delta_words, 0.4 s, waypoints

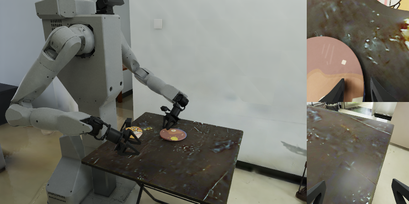R -69 534 880, 88 47 -3, -3 -1 -100, 89. L 80 655 1321, -52 69 -50, -56 17 81, 34. Camera 677, 0 34 94, 100 0 0

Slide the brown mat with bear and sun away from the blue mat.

R left 27 down 9 near 26 ccw 6 tipleft 4 L right 14 up 2 near 15 tipright 1 close 1
